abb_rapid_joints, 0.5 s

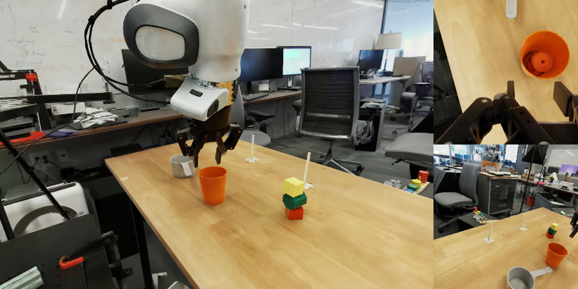R joints 7 -1 0 -150 50 148 69, 442 103 142, 11 42 -90, 96 -27 -1, 50. Camera 198 -342 337, 50 81 -30, 84 -54 -5
MoveAbsJ [6.6,-1.2,-0.1,-150.1,49.9,148.3,68.8], vmax, fine, tool0;
g_MoveTo 50.2;

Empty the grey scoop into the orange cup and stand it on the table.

MoveAbsJ [6.7,-0.6,-0.2,-149.8,50.0,148.4,68.7], vmax, fine, tool0;
g_MoveTo 49.9;
